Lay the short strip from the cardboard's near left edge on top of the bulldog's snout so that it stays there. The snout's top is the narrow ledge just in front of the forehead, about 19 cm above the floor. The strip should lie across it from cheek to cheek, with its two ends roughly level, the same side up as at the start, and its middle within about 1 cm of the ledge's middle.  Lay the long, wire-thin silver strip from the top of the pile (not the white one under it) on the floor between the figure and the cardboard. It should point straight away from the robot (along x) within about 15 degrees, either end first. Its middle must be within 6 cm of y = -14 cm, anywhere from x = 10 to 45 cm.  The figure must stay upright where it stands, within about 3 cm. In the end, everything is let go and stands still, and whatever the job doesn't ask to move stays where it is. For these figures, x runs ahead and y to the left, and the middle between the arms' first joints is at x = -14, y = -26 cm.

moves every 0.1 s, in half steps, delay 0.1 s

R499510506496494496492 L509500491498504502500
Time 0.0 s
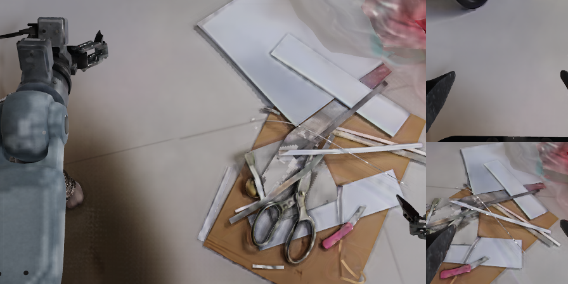C572 R582750316466557574591500542102e632656187 L439751383502558581600500497101e440704232

R499520510493490493493 L516498479498508504500
R496540524485480487477 L537496453493518507484
R493558531478470480481 L553498431491528509484e438484456
R496562542478464476467 L572496412489536513471e420474448
R496566544476464476476 L582502399486542517480
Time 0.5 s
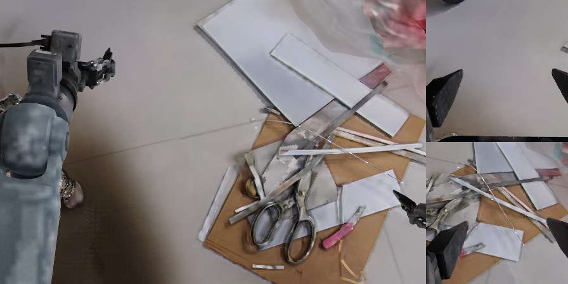C572 R580760319461570559582497557077e638658201 L447751372510563577598505483085e431701226

R496570542474464475466 L596504394485544515470
R498568546476464478477 L588512392484544517480e354404513
R500566546476466478468 L586518394486548519471
R500564546476468476478 L592524394485546515481
R498544540486478483479 L588530396485546515484e434424556
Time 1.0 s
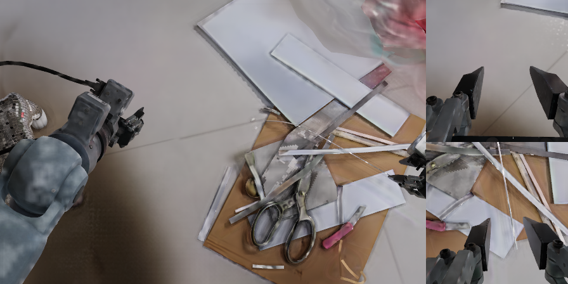C572 R579779327464589528559499581030e642666231 L468754346528575561584512447043e403684226

R495528528491486491489 L582536399486546517493
R499516508494494495494e495502536 L582544399484546517493
R499506506e502494518 L580548397484546517500e483444599
L571552404486546517494
L571558404486544517500
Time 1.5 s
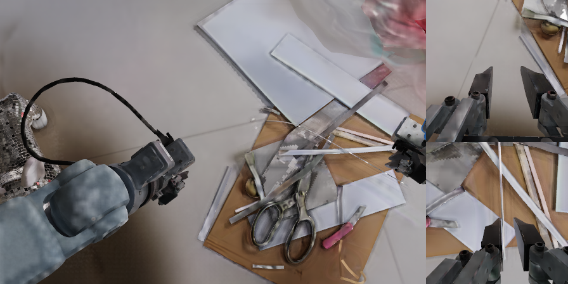C572 R579784331468593519552500586014e639670244 L489764321537586537555512417028e395670244

R504498502 L571566406484542517494e539472616
R504498502 L565570410486544517500
L560572415486544517494
L561574409484542517495e588494609
L551564424489536515494e591494597
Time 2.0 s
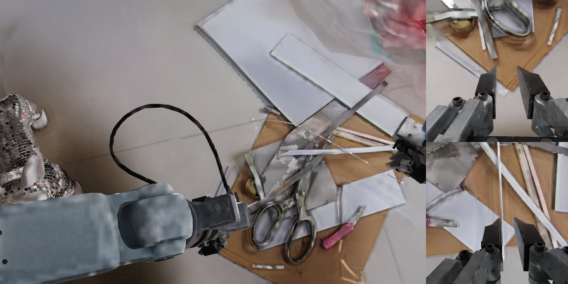C572 R579784331468593519552500586014e639670244 L508780297534593511518504402020e406667268

Re505490511 L540556437491532515500
Re507488511 L524540458495522512500
L516526475497514506500
L503514492498506504500e526488525
L500506500e516486520
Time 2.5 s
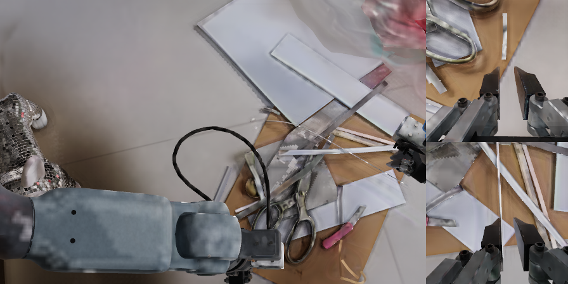C572 R579784331468593519552500586014e640668245 L517790284527596497498498400015e423667283

L497502508
L496502502
hold
hold
hold
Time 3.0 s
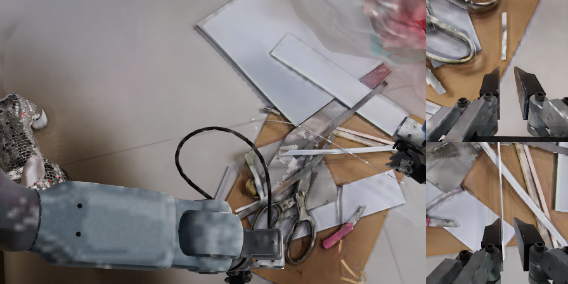C572 R579784331468593519552500586014e640669245 L517790284527596497497498400015e425666285

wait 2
R498506502 L510502501
R494512501 L520506500
R488526503 L542512498
R482536502 L558518497500502500500e566506528
R482540504 L560526500e574506529
R484540504498498500500 L544536506
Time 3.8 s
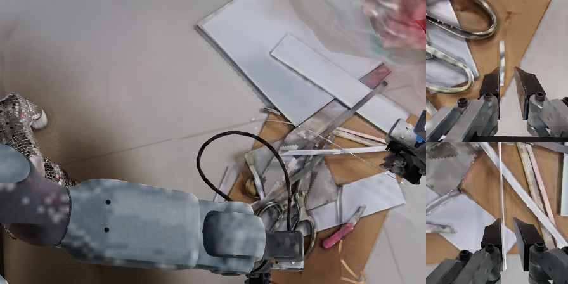C572 R577789331468593519552500586014e637672246 L527792284528596497496498400015e433668288

R485536507 L516540505
R487534507 L504536496
R490526503 L496528500e520500506
R494520501 L498520498e519496510
R496510502500500500486e499498508 L498508504502502500485
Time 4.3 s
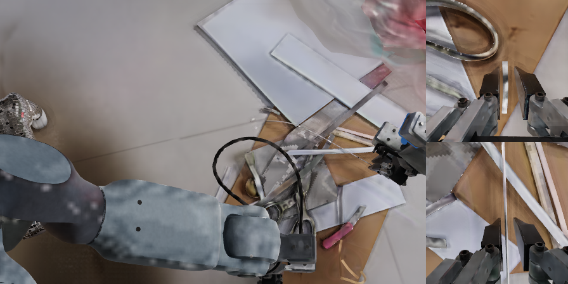C572 R574797333468593518551501586014e633677249 L531800284527596497496498400015e442670289

R498504500500500500486e503496506 L496506504502502502485
R500502498500500500492 L494504503502500502493
L496504504
L494504501
L494504501
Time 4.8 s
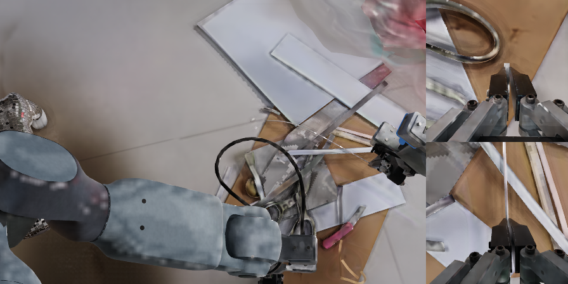C572 R573797333468593519551500586003e633677250 L531800284527596497495499400004e443670290

R500492498 L494496501
R500482500 L496488502
R500460502 L498472500
R498446500 L504456498
R498454502 L506462499e498468520
R496468500 L506472501e506470521
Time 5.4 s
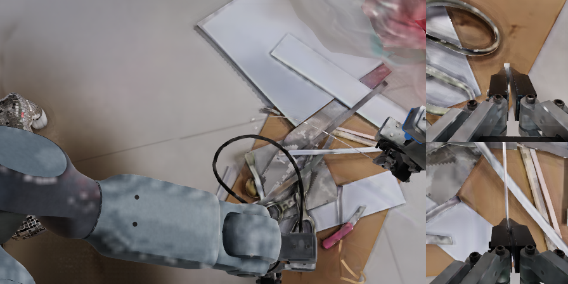C572 R574790333468593519551501586003e635674249 L530795284526596498496499400004e441667291

R498484498 L504486500
R498494498e506490505 L502494498
L504496496
L504496496
R498496504 L504498498
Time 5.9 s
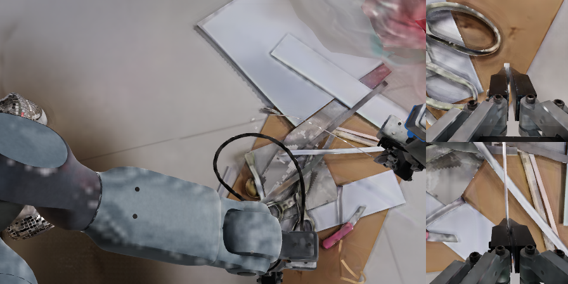C572 R574787333468593518551501586003e637671249 L530793284526596498496499400004e442664293

R500496504
R500498502
hold
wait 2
R492494497500504500498 L490494503
R482486496502508500498 L480488504500498500497
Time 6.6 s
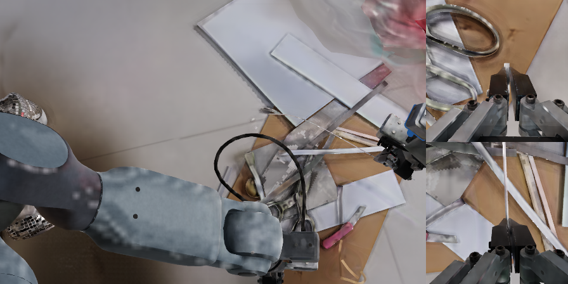C572 R573787333468593519552501586003e637671249 L530793284527596498496499400004e441663293

R457476488502518502498 L453472508502494500497
R435468482502526502498 L433460508504492500497e445450507
R398472472504536504498 L411444510506490503497e429430505
R383482467504542502498 L399434511508490503497
R377494458502544500498 L391432508508488503497
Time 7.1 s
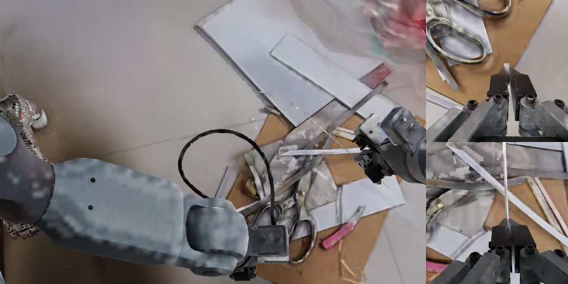C572 R560781332472591529571499570003e636673248 L515783287526596503503503400004e428653293

R364498455502544502498e436578502 L393432508506488501497e413412480
R356500452501542506498 L395430508506488501497e424402479
R365502459503544506498 L390430514508488503497
R375504462503546506498 L391432508508488503497
R373504462501546506498e375580482 L391434508508488501497
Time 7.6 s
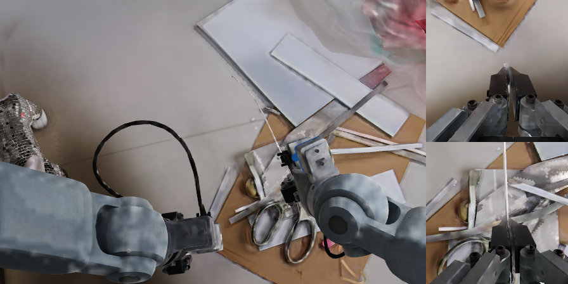C572 R530780325486590542593498536003e617691247 L488767291524596513514509401004e406632285

R379506461500534504498e383558503 L391436506508486501497e434406436
R377504466500520502498 L387438504508484503497e441406426
R378508469500510500498 L384442499508486503497
R378512469 L384448495508488503497
R384530471e405516523 L381458489506488503497
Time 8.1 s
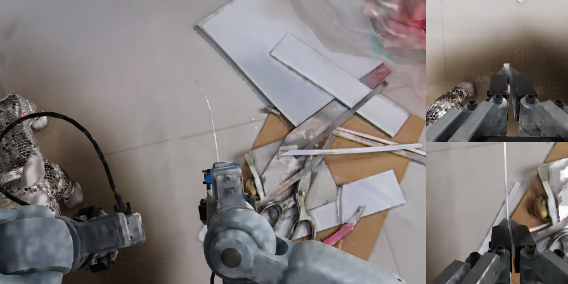C572 R500781317493589545599500513003e588705245 L460751293521595523525517405004e389612264

R390544476e409508530 L381464485506486501497
R415554484 L391476484506486501497
R431556488 L407482481506488501497e481470398
R461544492 L435490486504492502497
R474528496 L455496492
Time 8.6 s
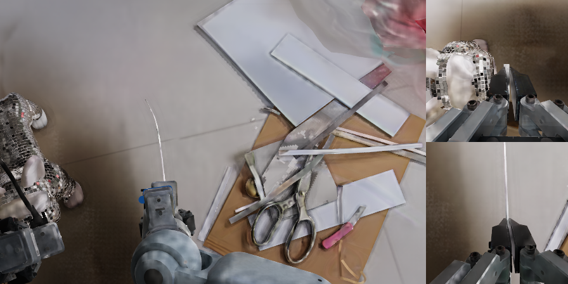C572 R477791312493589545599501513003e568707249 L435744289518594529534522409004e379601236

R490512501e492496517 L480498496
R494504499e501498516 L490500497
hold
hold
hold
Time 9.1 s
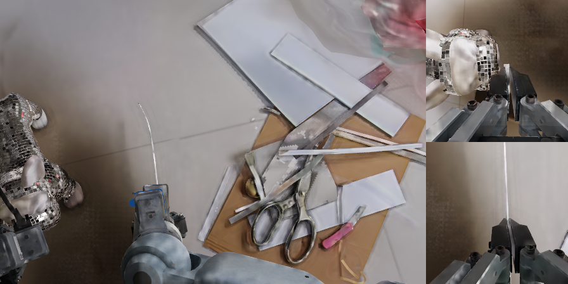C572 R474793312493589545599500514003e565707251 L431744288517594530535523409004e379600234

R502508500 L499506510
R502512500 L498512522500498500497
R500524500 L496522548
R498534500e496496518 L498530562500496500497
R498532500e496496522 L497534554e504534547
R498524502 L495536534
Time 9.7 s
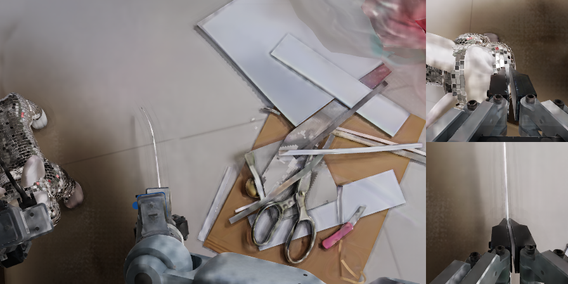C572 R475799312494589545599500513003e564707253 L431748298517594530536523410004e379605239

R498518500 L495532512
R496512498 L498522504
R496506500e501496514 L500512498
R494500499e501496514 L500506500
R498498504
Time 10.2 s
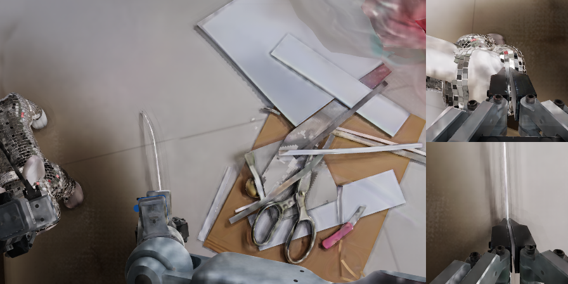C572 R475802312494589545599500513003e564706255 L431753301516594531536523410004e380608245

hold
hold
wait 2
R500500500500500500514 L500500498500498500514
R500500500500500500514 L500500498500498500508
R500500500500500500511 L500500498500500500505
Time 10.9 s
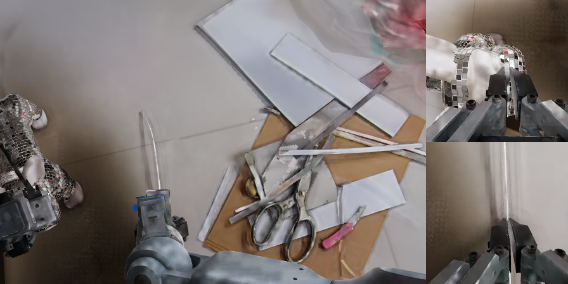C572 R475802312494589545599500514008e564706256 L431754301516594531537523410009e380609245

hold
hold
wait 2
R502492498 L500490500
R502482498 L500482498
R503460494500500502509 L503468492500500500505
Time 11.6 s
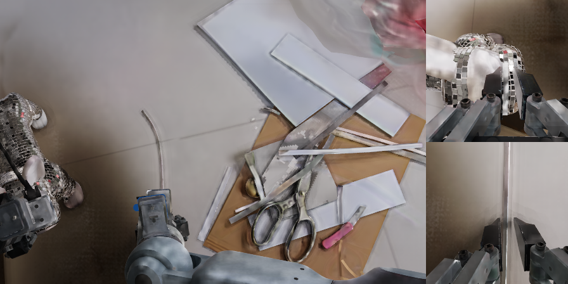C572 R475801312494589545599500513015e564706256 L431753300516594531537523410012e379608244

R503442492500500502509 L507458487500500500505
R503432492500500502514e525498508 L512450481500500498514
R501430492500500502509e523498510 L514448475500500498511
R498446498502498502508 L512460481500498500511
R496464498 L511472489500500500506
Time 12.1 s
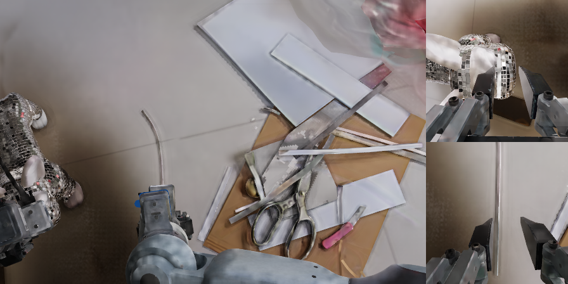C572 R477788311494589545599500513030e569706257 L432742296516594530537522410026e378604233

R500484498 L505488494
R498494498 L500496498
hold
hold
hold
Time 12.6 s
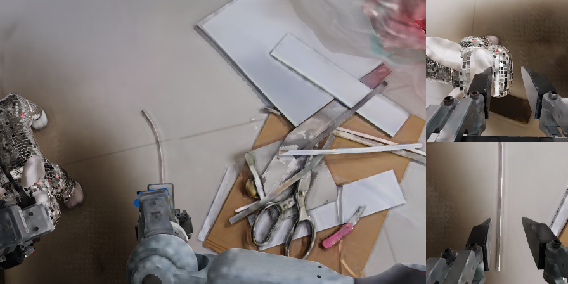C572 R477785311493589545599501514033e571705257 L433740295516594530537522410030e378603230

hold
hold
hold
hold
hold
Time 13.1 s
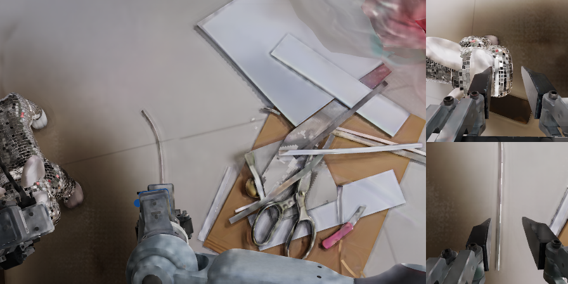C572 R477785310493589545599500514033e571706257 L433740295516594530537522410030e378603230

hold
hold
hold
hold
hold
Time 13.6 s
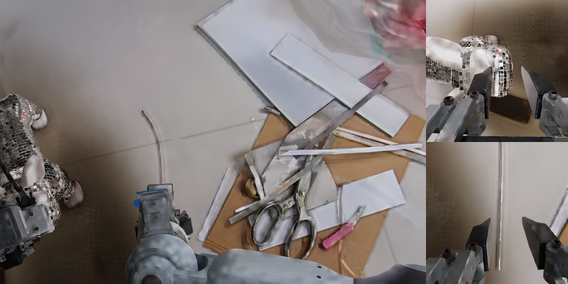C572 R477785310493589545599501514033e570706257 L433740295516594530537522410030e378603230

done
